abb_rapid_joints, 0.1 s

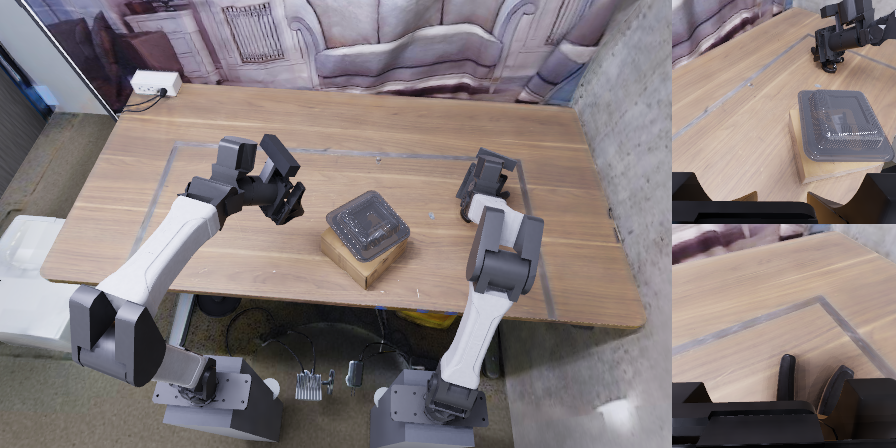R joints -12 126 81 8 10 8, 540 -386 17, 73 -33 -59, -42 -91 -1, 45. L joints -15 84 72 -30 29 24, 357 85 196, 49 -63 -59, -79 -62 0, 51. Camera -108 -33 904, 51 2 -86, 6 -100 1
T_ROB_R: MoveAbsJ [-11.7,125.6,80.6,7.9,9.9,8.0], vmax, fine, tool0;
T_ROB_R: g_MoveTo 44.8;
T_ROB_L: MoveAbsJ [-14.8,84.2,71.8,-30.4,29.2,23.9], vmax, fine, tool0;
T_ROB_L: g_MoveTo 51.0;

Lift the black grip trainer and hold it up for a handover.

T_ROB_R: MoveAbsJ [-12.1,127.0,82.2,7.8,10.3,7.3], vmax, fine, tool0;
T_ROB_R: g_MoveTo 44.4;
T_ROB_L: g_MoveTo 51.5;
